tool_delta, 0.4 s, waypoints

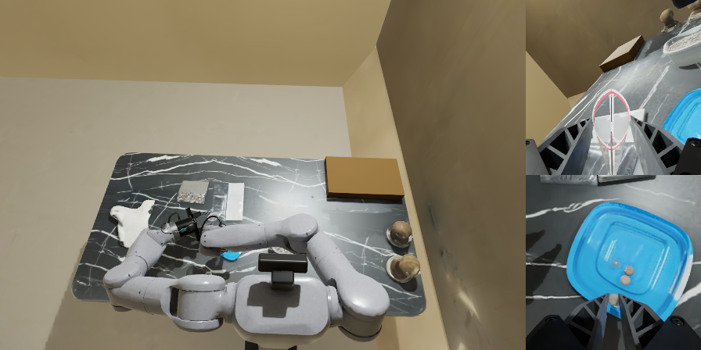R -167 1262 454, 4 97 25, 99 0 -15, 9. L -211 1213 572, 85 17 49, 35 51 -79, 33. Camera 1305, 0 84 54, 100 0 0

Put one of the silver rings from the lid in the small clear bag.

R555480437515516466491 L500500500500500500487
